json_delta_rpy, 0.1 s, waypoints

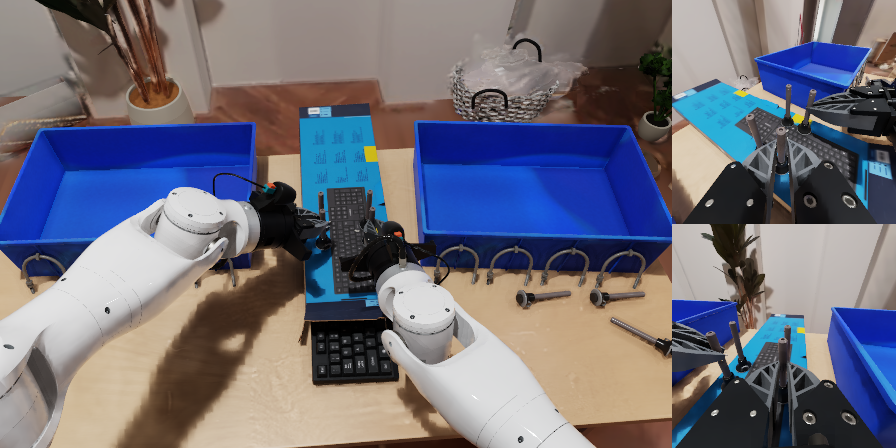R 638 -67 89, 93 20 -30, 21 -98 0, 8. L 639 20 101, 50 -69 -52, -81 -59 -1, 8. Camera 81 -5 796, 62 0 -78, 0 -100 0

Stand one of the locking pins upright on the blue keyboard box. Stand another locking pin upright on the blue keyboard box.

{"right": {"position": {"x": -0.2, "y": 0.0, "z": -0.5}, "rotation": {"roll": -0.1, "pitch": 0.1, "yaw": 0.0}, "grip": 0.27}, "left": {"position": {"x": 0.5, "y": 0.0, "z": -0.9}, "rotation": {"roll": 0.2, "pitch": 0.0, "yaw": 0.0}, "grip": 0.27}}
